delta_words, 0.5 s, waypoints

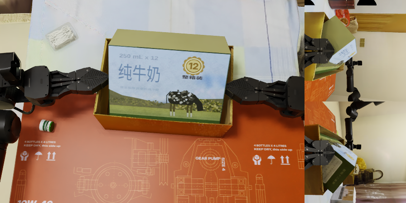R 163 695 254, -99 0 15, 15 6 99, 0. L -129 695 281, 99 2 12, 13 -5 -99, 0. Camera 845, -2 95 31, 100 2 0

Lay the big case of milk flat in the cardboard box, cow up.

R left 14 down 2 near 6 tipaway 4 L right 14 down 3 near 7 tipaway 3 tipright 1
